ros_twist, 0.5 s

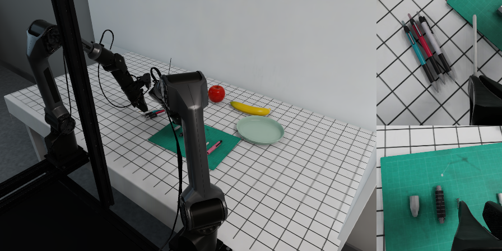R 334 11 64, 56 -5 -83, -8 -100 1, 26. L 312 225 70, 34 -30 -89, -67 -74 0, 3. Camera -351 -530 668, 64 51 -56, 63 -78 1

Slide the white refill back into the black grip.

right_twist: {linear: {x: -0.022, y: 0.034, z: -0.016}, angular: {x: -0.01, y: 0.01, z: 0.08}}
right_gripper: {position: 0.026}
left_twist: {linear: {x: 0.000, y: 0.001, z: 0.000}, angular: {x: 0.00, y: 0.00, z: 0.00}}
left_gripper: {position: 0.000}
